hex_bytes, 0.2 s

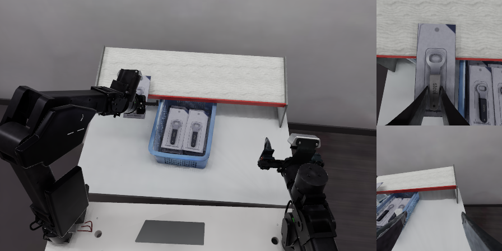R 264 746 440, -6 21 98, 98 18 2, 88. L -167 813 623, 6 80 60, 100 -3 -6, 20. Camera 943, 1 83 55, 100 -1 0

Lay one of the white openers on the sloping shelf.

8008008008008008000009BD5FE8E07EB83B7FEFFF
